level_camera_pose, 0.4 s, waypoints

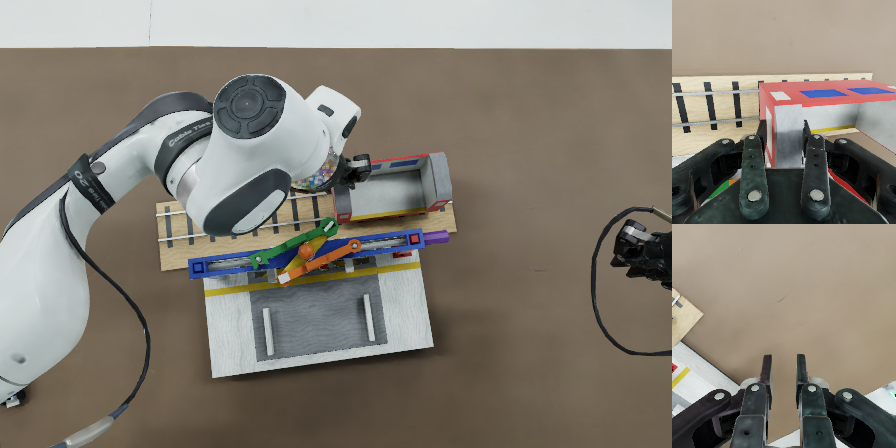R 398 615 40, 0 100 0, 81 0 -59, 20. L 15 747 180, 27 96 1, 95 -27 15, 37. Camera 873, 1 99 15, 100 -1 0
R600654260500600500581500441020 L504687295527596501595473515037

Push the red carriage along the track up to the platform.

R600654260500600500581500441019 L502687293525597503596474513037
